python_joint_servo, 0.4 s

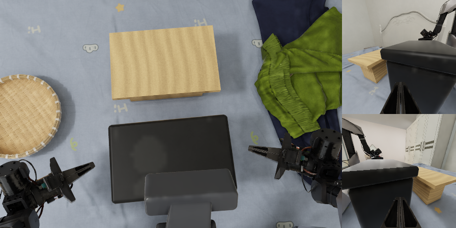R joints -9 76 -15 -34 70 -46, 246 -213 48, 36 88 -31, 93 -38 3, 0. L joints 14 72 -14 -26 -69 50, 237 219 47, 41 -84 -36, -90 -43 -2, 0. Camera 180 11 835, 22 -2 -97, -8 -100 0
right.servo_j([-0.161, 1.331, -0.253, -0.587, 1.227, -0.808])
right.gripper.move(0.000)
left.servo_j([0.253, 1.249, -0.252, -0.450, -1.200, 0.872])
left.gripper.move(0.000)

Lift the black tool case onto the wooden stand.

right.servo_j([-0.150, 1.372, -0.250, -0.600, 1.246, -0.823])
left.servo_j([0.237, 1.289, -0.261, -0.448, -1.215, 0.886])
